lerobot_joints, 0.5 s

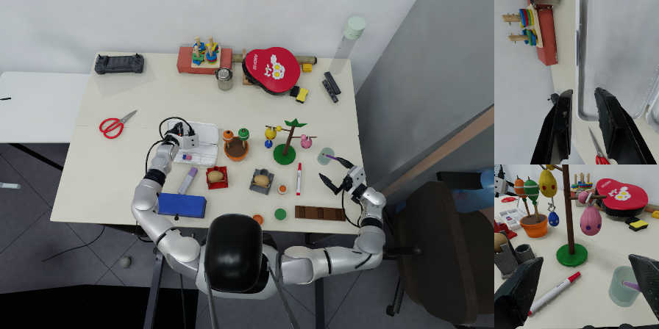R joints -35 -86 65 27 99 -31 61, 324 -279 151, 69 71 -17, 72 -70 -1, 82. L joints -75 63 -83 32 -9 6 -12, 473 262 105, 84 -5 -53, -53 3 -85, 21. Camera -5 -18 1004, 35 2 -94, 6 -100 0
{"right_j1.pos": -35.1, "right_j2.pos": -86.1, "right_j3.pos": 64.8, "right_j4.pos": 27.3, "right_j5.pos": 98.5, "right_j6.pos": -30.9, "right_j7.pos": 61.5, "right_grip.pos": 100, "left_j1.pos": -75.1, "left_j2.pos": 63.3, "left_j3.pos": -82.9, "left_j4.pos": 32.4, "left_j5.pos": -9.0, "left_j6.pos": 5.6, "left_j7.pos": -12.3, "left_grip.pos": 26}

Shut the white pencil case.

{"right_j1.pos": -35.1, "right_j2.pos": -86.1, "right_j3.pos": 64.8, "right_j4.pos": 27.3, "right_j5.pos": 98.5, "right_j6.pos": -30.9, "right_j7.pos": 61.5, "right_grip.pos": 100, "left_j1.pos": -76.1, "left_j2.pos": 63.5, "left_j3.pos": -82.9, "left_j4.pos": 32.4, "left_j5.pos": -8.8, "left_j6.pos": 5.4, "left_j7.pos": -12.5, "left_grip.pos": 25}
